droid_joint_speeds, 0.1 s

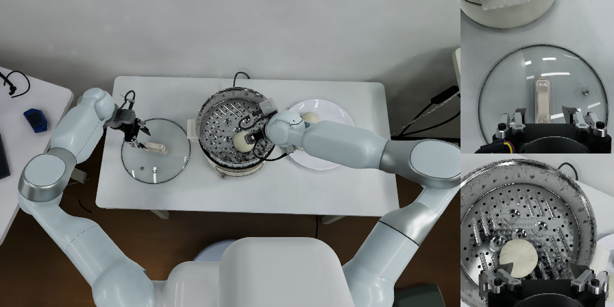R joints 46 55 -91 103 140 -33 40, 522 -65 242, 33 16 -93, 46 -89 0, 90. L joints -30 -44 98 -56 -35 -14 62, 536 357 108, -5 -30 -95, -98 17 0, 55. Camera 76 22 1345, 32 1 -95, 2 -100 -1

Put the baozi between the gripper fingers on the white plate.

[0.18, 0.23, -0.29, 0.00, 0.04, 0.09, -0.26, 0.00, 0.00, 0.00, 0.00, 0.00, 0.00, 0.00, 0.00, 0.39]
